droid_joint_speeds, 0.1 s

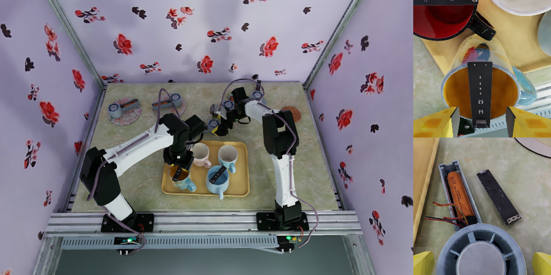R joints 17 133 97 -34 -46 -62, 444 -47 47, 2 76 -65, 100 -4 -2, 80. L joints -47 95 82 -82 2 -25, 182 96 157, -9 3 -100, -37 -93 1, 40. Camera -168 2 960, 51 -1 -86, -1 -100 1

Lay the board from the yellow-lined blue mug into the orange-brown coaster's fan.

[0.00, 0.00, 0.00, 0.00, 0.00, 0.00, 0.14, 0.00, 0.00, -0.12, 0.12, 0.00, 0.00, 0.57]
